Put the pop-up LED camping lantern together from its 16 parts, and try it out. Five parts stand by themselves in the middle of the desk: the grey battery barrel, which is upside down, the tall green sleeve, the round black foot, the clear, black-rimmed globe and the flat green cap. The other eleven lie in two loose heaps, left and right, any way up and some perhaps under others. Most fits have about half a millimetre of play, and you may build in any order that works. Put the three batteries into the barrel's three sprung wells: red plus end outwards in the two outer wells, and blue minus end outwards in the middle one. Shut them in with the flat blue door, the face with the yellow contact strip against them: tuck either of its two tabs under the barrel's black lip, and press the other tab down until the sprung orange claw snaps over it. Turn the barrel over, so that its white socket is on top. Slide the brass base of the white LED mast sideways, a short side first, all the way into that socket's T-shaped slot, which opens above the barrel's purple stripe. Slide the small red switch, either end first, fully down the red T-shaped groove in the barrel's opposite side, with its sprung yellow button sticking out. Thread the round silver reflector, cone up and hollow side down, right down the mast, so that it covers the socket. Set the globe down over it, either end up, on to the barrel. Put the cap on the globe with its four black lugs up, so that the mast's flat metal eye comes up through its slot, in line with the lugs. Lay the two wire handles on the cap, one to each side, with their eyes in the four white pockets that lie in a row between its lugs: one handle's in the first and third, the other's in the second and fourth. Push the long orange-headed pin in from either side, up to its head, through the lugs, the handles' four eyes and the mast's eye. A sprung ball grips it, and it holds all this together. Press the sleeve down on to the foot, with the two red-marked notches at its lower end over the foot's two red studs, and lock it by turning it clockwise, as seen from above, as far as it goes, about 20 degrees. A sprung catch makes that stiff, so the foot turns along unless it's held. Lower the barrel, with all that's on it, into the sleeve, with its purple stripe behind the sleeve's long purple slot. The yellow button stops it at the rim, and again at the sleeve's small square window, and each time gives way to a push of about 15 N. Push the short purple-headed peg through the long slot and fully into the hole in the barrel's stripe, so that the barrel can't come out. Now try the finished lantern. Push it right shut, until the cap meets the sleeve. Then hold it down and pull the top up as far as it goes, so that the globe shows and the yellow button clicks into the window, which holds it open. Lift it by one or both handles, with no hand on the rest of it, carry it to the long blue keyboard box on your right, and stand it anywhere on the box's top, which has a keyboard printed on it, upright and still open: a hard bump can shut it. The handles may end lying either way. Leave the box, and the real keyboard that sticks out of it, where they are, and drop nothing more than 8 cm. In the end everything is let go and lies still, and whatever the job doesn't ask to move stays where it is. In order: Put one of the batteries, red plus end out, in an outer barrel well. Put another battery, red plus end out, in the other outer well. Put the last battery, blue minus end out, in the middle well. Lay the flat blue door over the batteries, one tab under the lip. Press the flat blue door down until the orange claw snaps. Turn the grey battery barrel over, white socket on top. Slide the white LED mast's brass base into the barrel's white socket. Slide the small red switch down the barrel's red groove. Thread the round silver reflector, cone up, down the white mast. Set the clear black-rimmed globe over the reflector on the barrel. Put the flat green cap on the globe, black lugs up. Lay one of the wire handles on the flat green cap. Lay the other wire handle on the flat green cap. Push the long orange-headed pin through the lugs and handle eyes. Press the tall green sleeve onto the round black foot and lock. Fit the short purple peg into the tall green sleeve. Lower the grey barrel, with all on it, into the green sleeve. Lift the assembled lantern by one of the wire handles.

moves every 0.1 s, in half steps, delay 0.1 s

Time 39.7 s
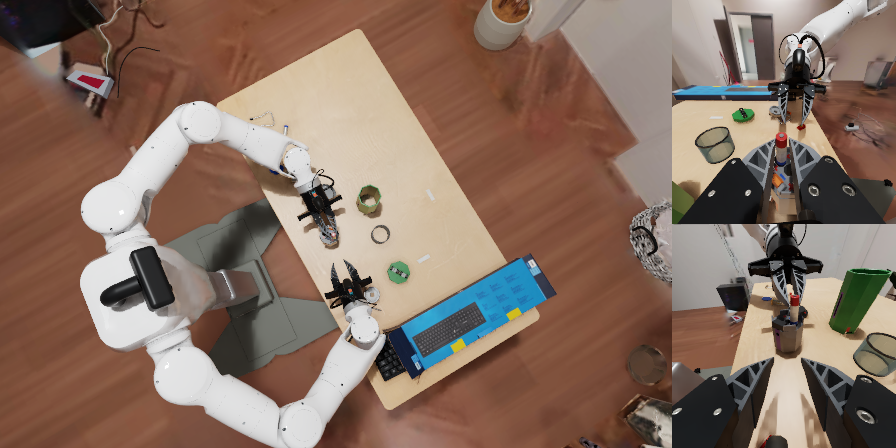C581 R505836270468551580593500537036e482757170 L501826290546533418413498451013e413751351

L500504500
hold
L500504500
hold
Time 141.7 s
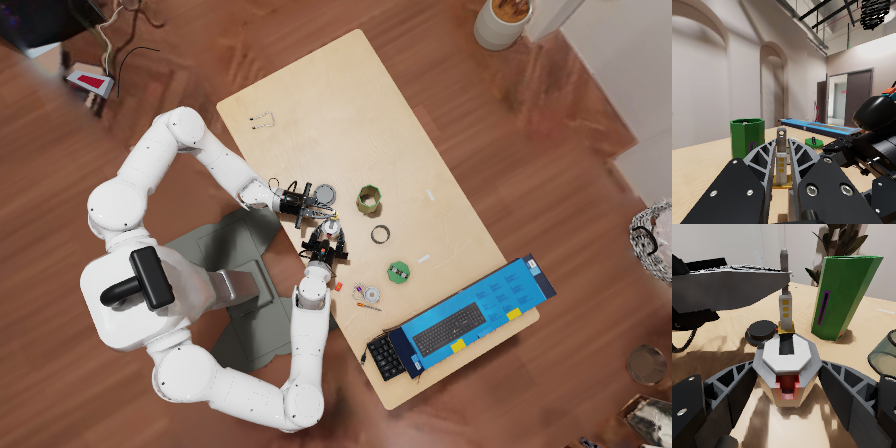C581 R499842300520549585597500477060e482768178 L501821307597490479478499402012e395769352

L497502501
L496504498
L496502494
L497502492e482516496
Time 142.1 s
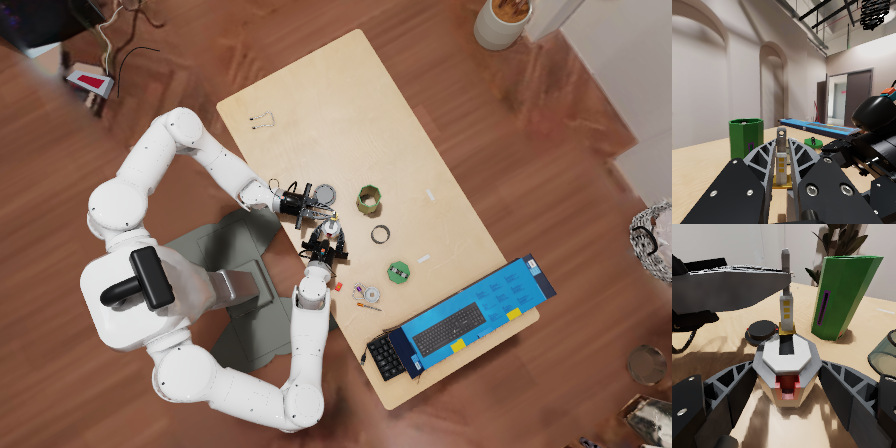C581 R499842300520549585597500477060e482768178 L501821307597490479479499402012e393770352

L497502492e479518496
L496504496
L495504493
L496502491
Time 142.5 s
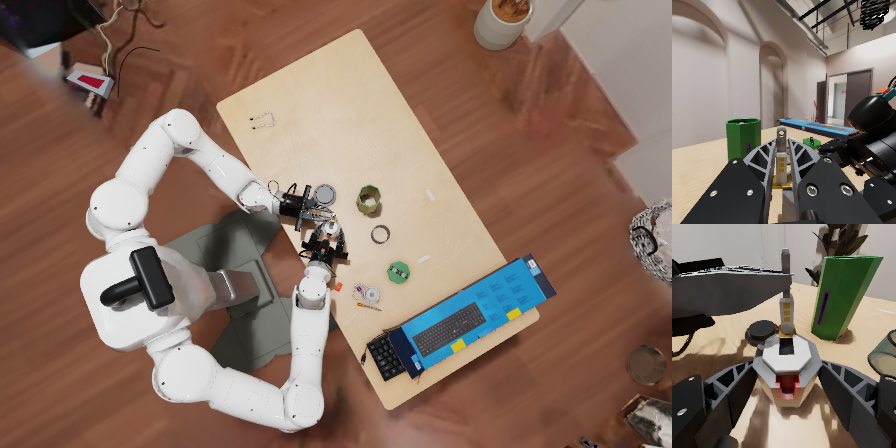C581 R499842300520549585597500477060e482768178 L501821305597490479479499402012e391772352

L497502487
L496502485e485516495
L496502482e481518493
L494502486
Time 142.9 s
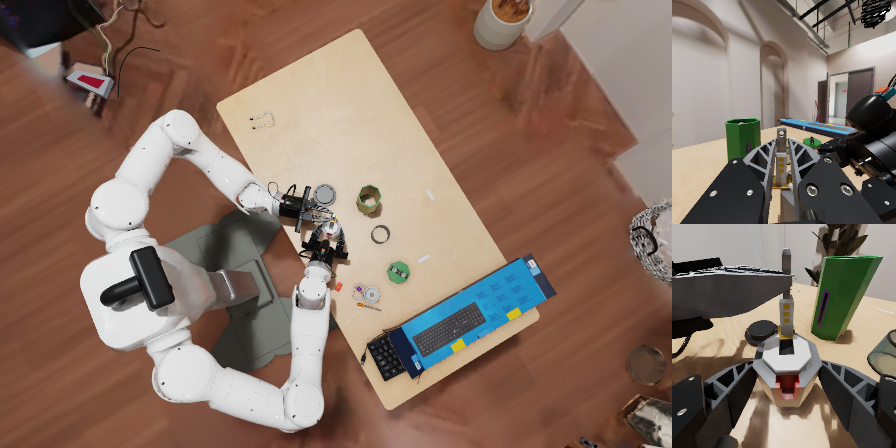C581 R499842300520549585597500477060e482768178 L501821304597490480479499402012e390773351

L496502491
hold
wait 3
L497502492
L496502485
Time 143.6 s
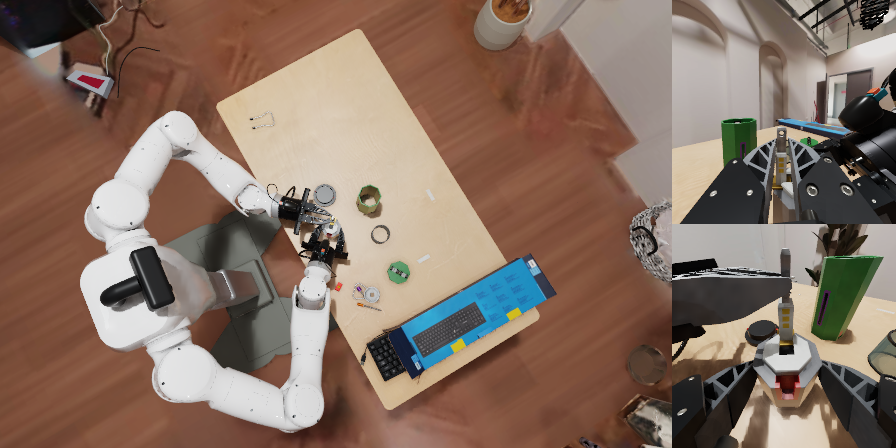C581 R499842300520549585597500477060e482768178 L500821303597490479479499402012e388775351

L496500482
L496500480
L497500483
L497500483e488516492
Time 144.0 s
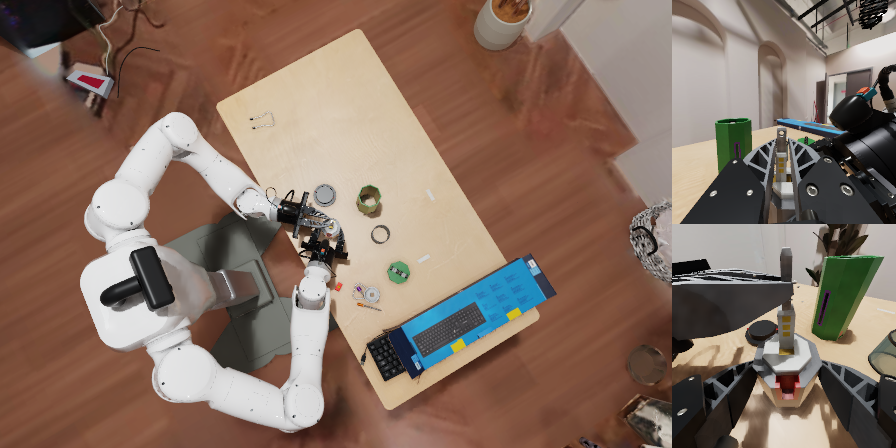C581 R499842300520549585597500477060e482768178 L499821299597490479479499402012e388776350

L498500490e486514493
L497502492
L498500495
L498500495
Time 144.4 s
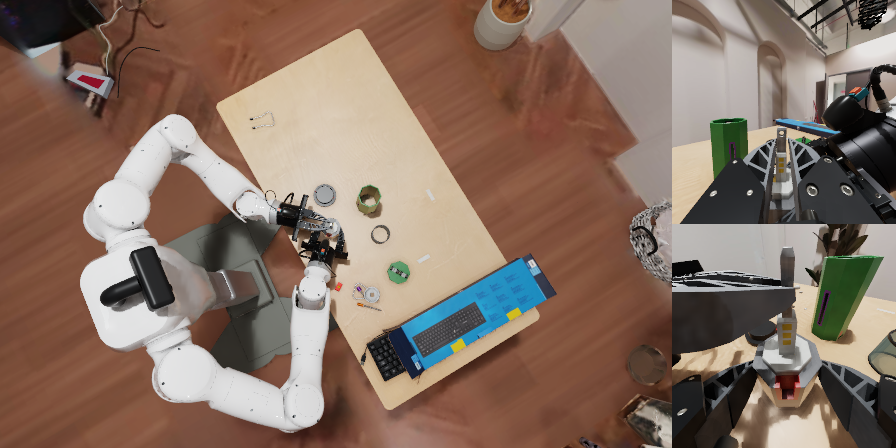C581 R499842300520549585597500477060e482768178 L499821298597490479479499402012e387778349

L498500495
L501500498
L501500503
hold
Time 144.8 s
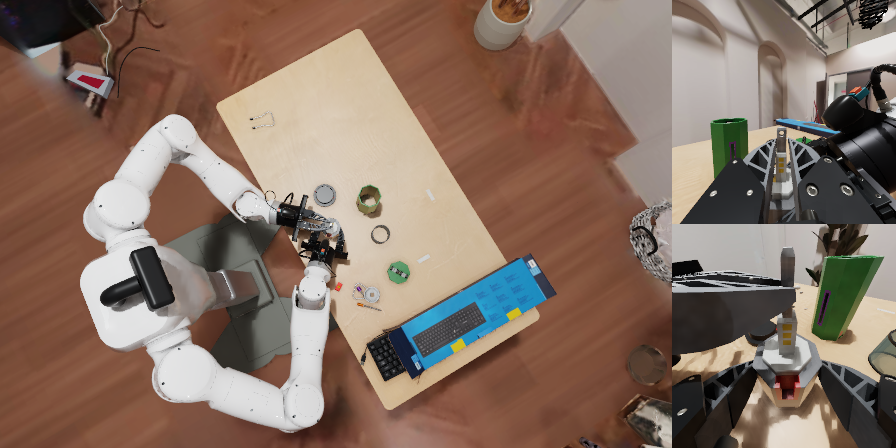C581 R499842300520549585597500477060e482768178 L499821298597490479479499402012e387778349

Le493506496
Le493506496
hold
hold
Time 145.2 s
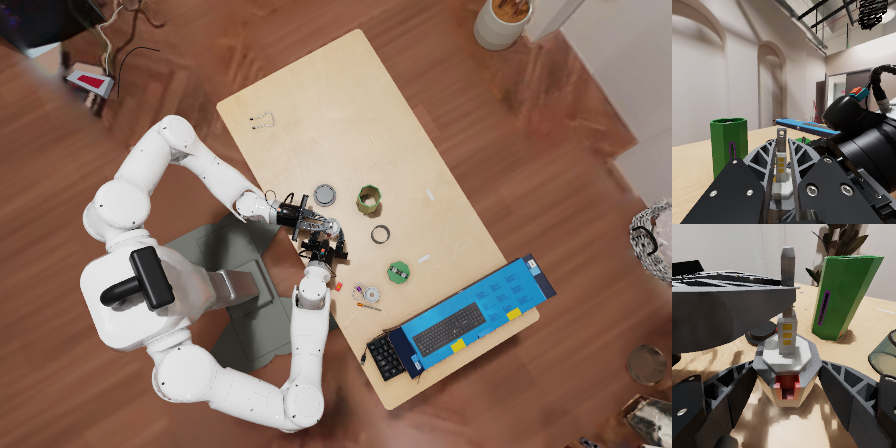C581 R499842300520549585597500477060e482768178 L499821298597490479479499402012e386778349

hold
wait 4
R502500501499500497515 L500500500500500500514
R500500500499500497515 L500500500500500500513
R500500500500500500512 L500500500500500500510
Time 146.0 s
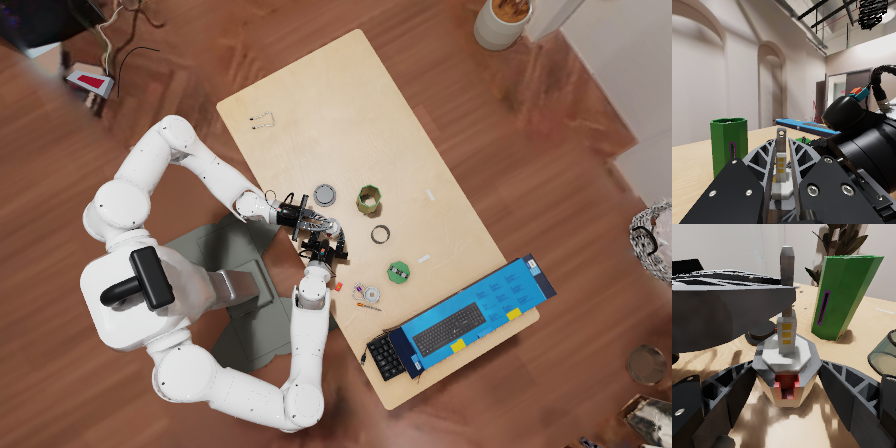C581 R499842300520549585597500477067e482768178 L499821298597490479479499402017e386778349

hold
hold
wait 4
R495486475 L472504506
R488472452 L445506513
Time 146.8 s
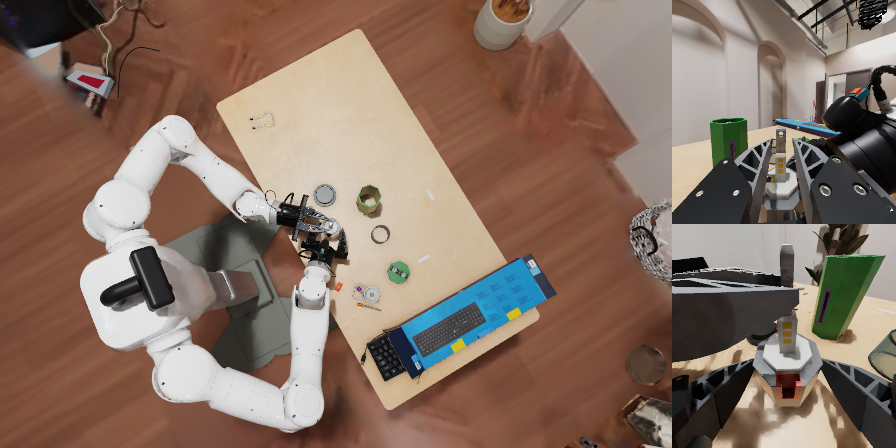C581 R498842299520549585597500477073e482767177 L498821298597490479478499402023e385778350

R492466436495502502500 L441512515505506516500
R491468433489502504500 L452510512509512527500
R496478455493502501500 L475494510507508517500e465464521
R501490462484504505500 L481494506507508517500e467466517
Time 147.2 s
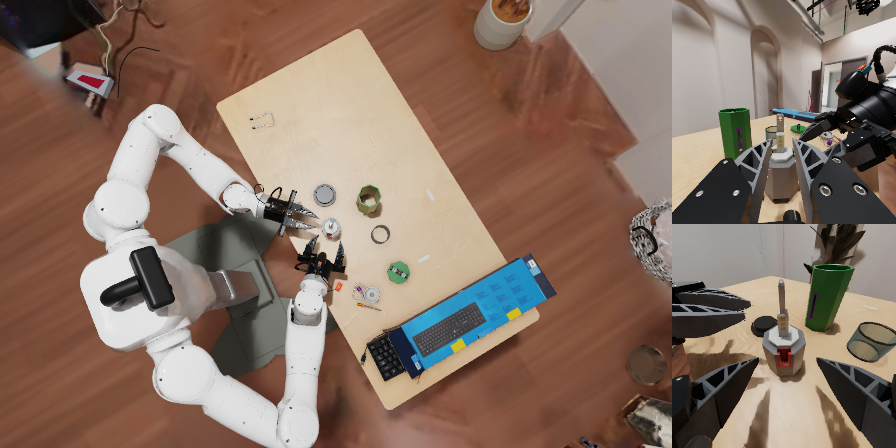C581 R497836288520553582597500476073e479761167 L488823300596502474474501404023e377771354

R507496454471506513500 L477500506509512527500
R518488455467508513500 L478496513512514530500
R518490460468508511500 L479492512513514529500
R514492462468508511500e502492501 L477494511511514528500
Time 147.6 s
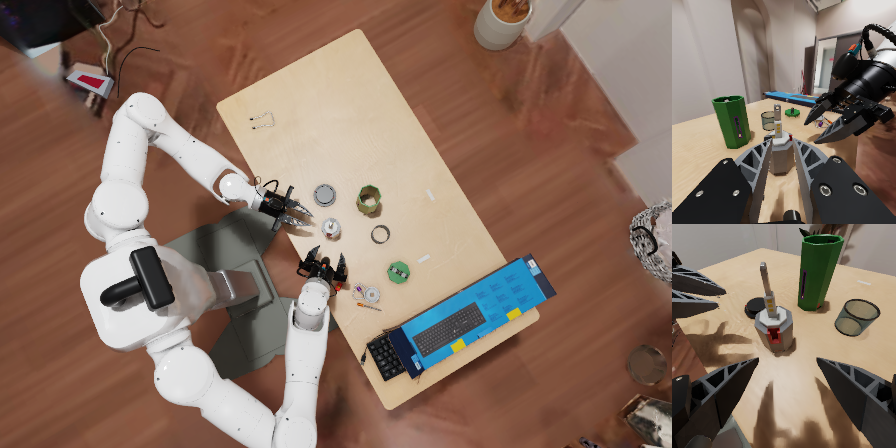C581 R498836278518571568596503471073e479756164 L483825301591523466465501406023e371762358

R518494460468510511500e504496504 L477494511511514528500
R516492463470510512500 L479494512513514529500
R514494462467508513500 L479490510513514529500
R518494464468508511500 L492488507506508514500
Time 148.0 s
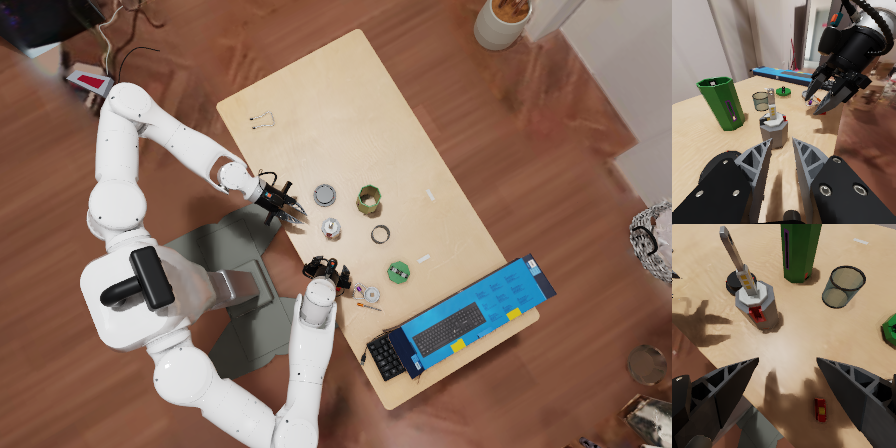C581 R500836270516585550593504464073e480754165 L478826302581543460456500410023e367755360

R518494464468508511500 L503488504
R516496463467508513500
R516494463467508513500
R518496464470508512500e529448546
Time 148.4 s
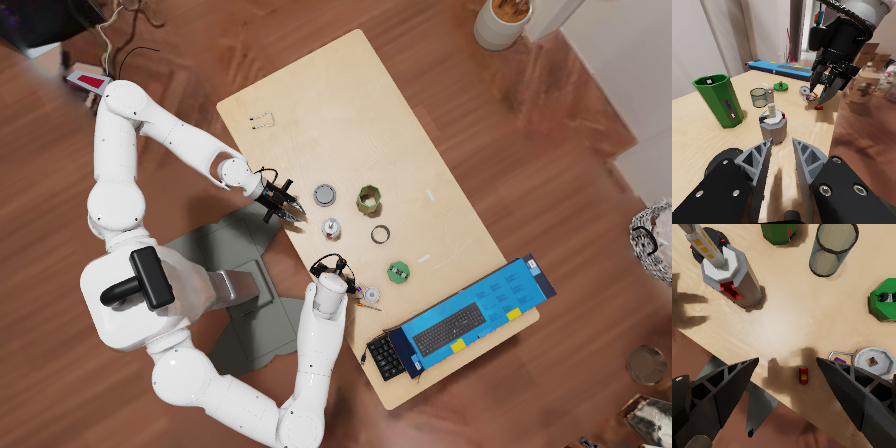C581 R503836260508597523590503457073e484752172 L477824303576549459452500412023e366753360

R516498468473506509500e529428550
R517498470478504504500
R510506480486502502500
R505514489492502503500
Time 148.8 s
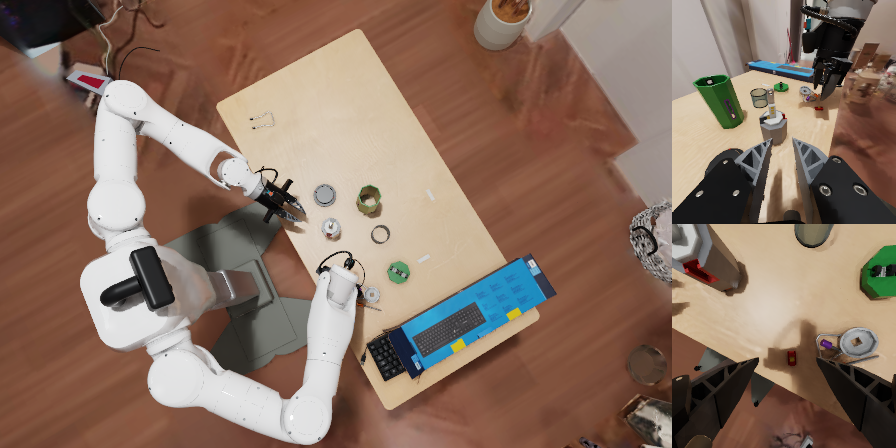C581 R506835255503600508588501453073e489743179 L477824303577549459453500412023e366752360

R501516494494500504500e508476524
R501514494495500502500e507470526
R504512491494500499500
R502514492495502502500
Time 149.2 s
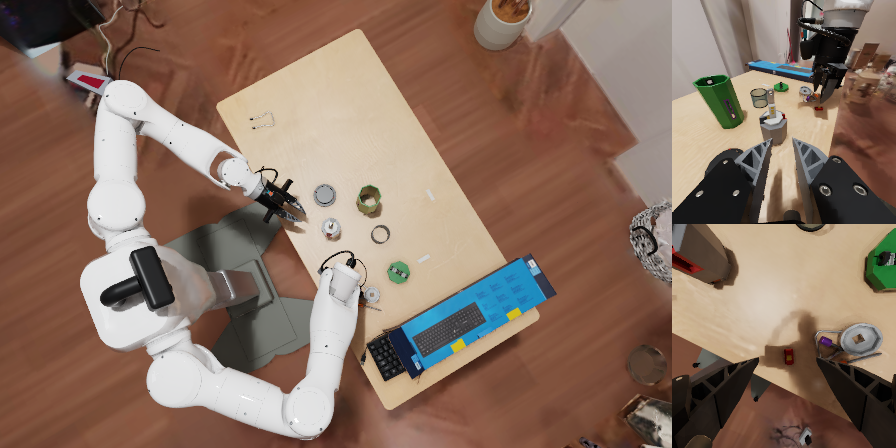C581 R506838253501600502588500452073e490739184 L477824303577549459453500412023e366752360

R500512496
R499508497e503480517
R499504497e504478515
R504498497
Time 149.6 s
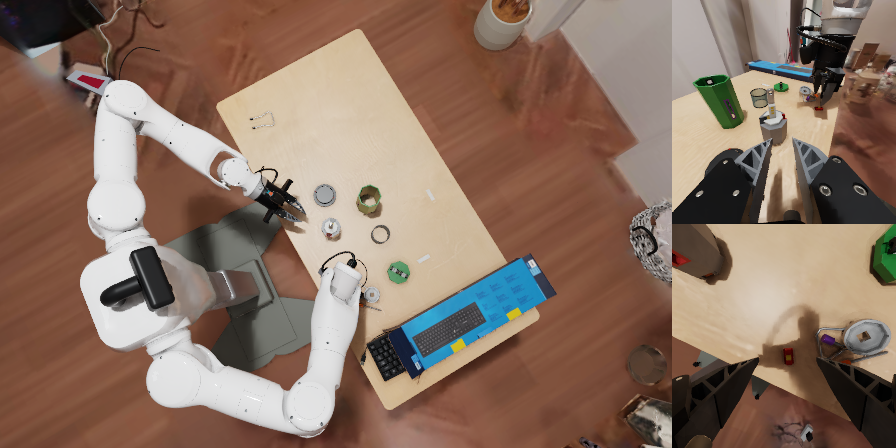C581 R506840252500600501588500452073e491737186 L477824303577549459453500412023e366752360

hold
hold
hold
R499500502500500500460
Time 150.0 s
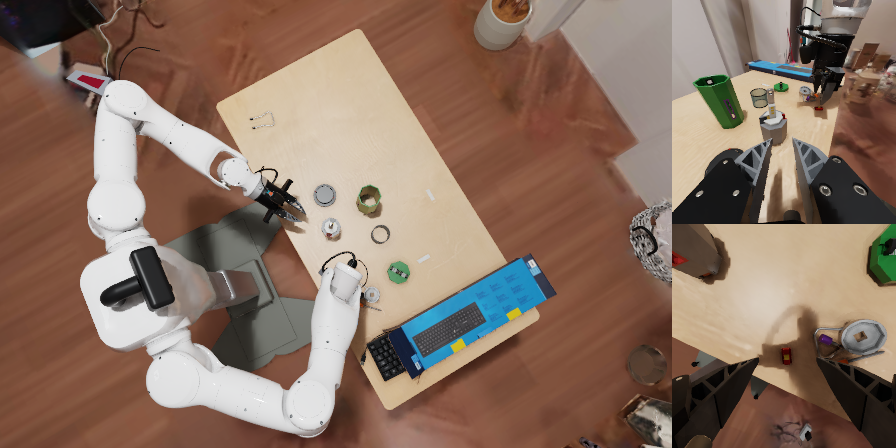C581 R507840252501600501588500452073e491736187 L477824303577549459453500412023e366752360

R499500502500500500460
R500500500500500500465
R501500498500500500485
R501500498500500500495
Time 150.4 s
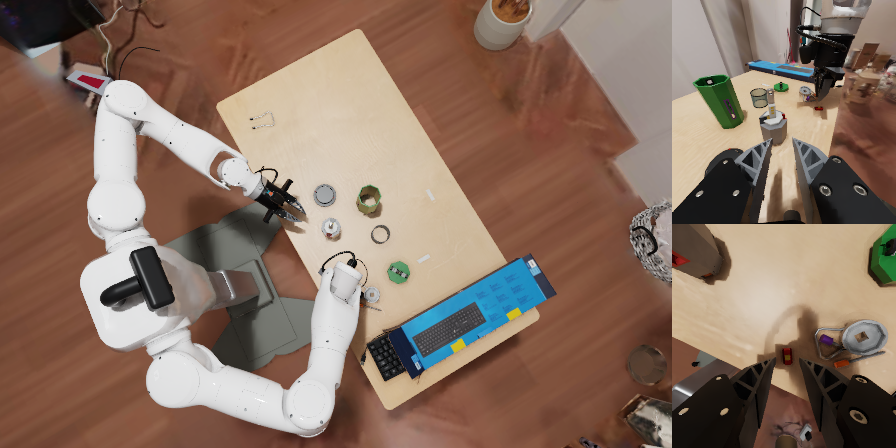C581 R506840252500600501588500452029e491736187 L477824303577549459453500412023e366752360

hold
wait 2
R500516500500496500500
R498528499497492501500
R496528500497494501500e504494524
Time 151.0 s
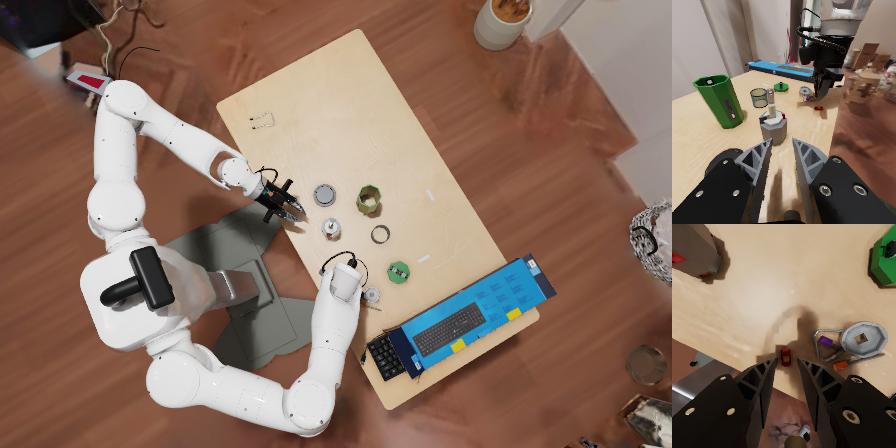C581 R507842252501600501588500453027e491736187 L477824303577549459453500412023e366752360

R497522501e504484527
R501518498500496500500
R501518498
R500514500e503486521
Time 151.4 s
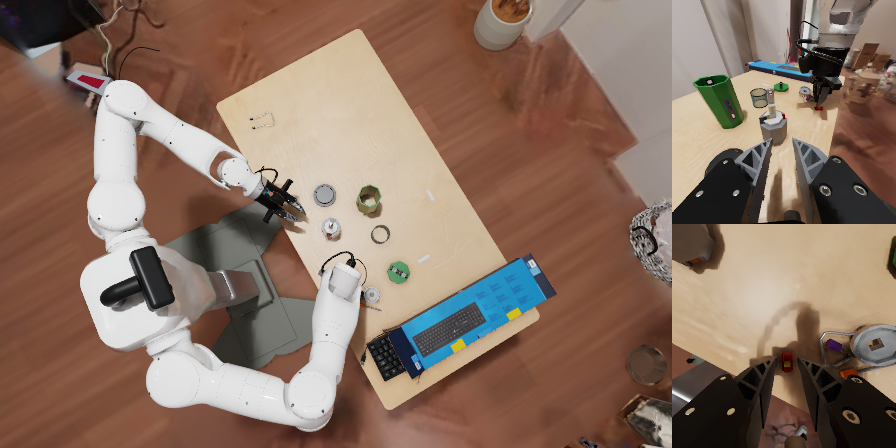C581 R507846252500600500590500456027e492735191 L477824303577549459453500412023e366752360

R497514501e502480528
R500512500
R500514500
R499512502
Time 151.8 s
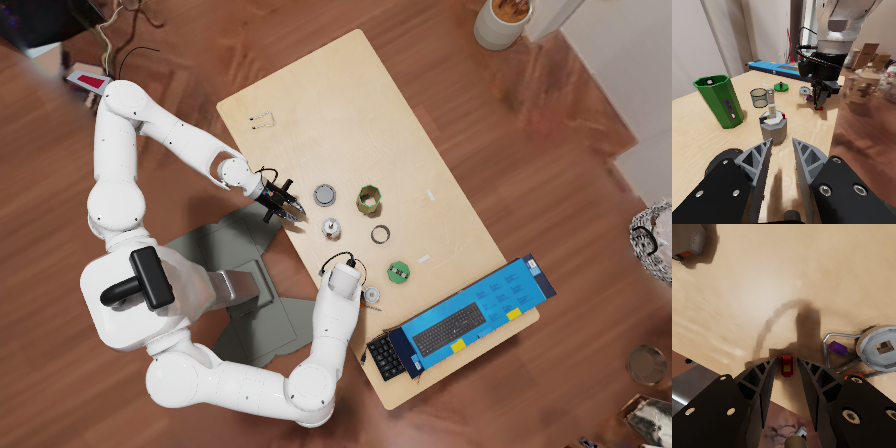C581 R507849252500600500590500456027e492733194 L477824303577549459453500412023e366752360

R498508499e501490516
R497504501e501488516
hold
hold
